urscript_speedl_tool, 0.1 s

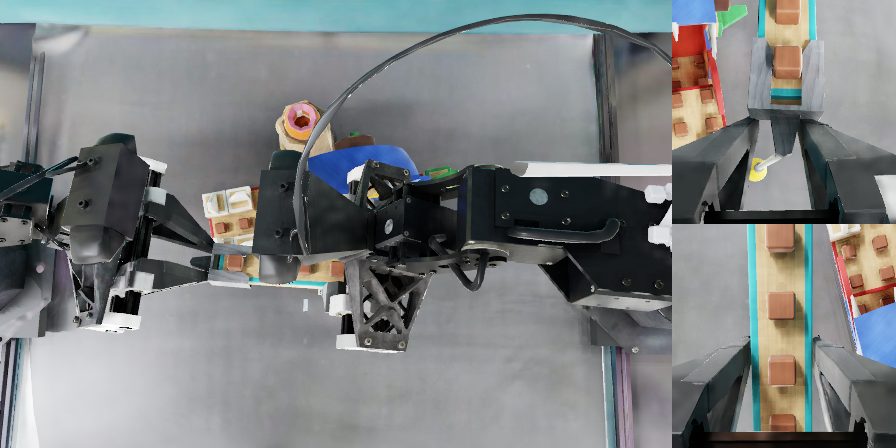R 0 472 12, -43 89 -14, 6 18 98, 31. L -129 480 22, 72 67 -19, -3 -24 -97, 20. Camera 721, 0 99 12, 100 0 0

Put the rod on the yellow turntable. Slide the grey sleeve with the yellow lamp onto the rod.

speedl(in_tool([0.007, 0.001, 0.000, 0.00, 0.00, 0.00]), a=5) # right
rq_move(255) # right
speedl(in_tool([0.008, -0.004, 0.010, -0.04, -0.02, 0.01]), a=5) # left
rq_move(182) # left
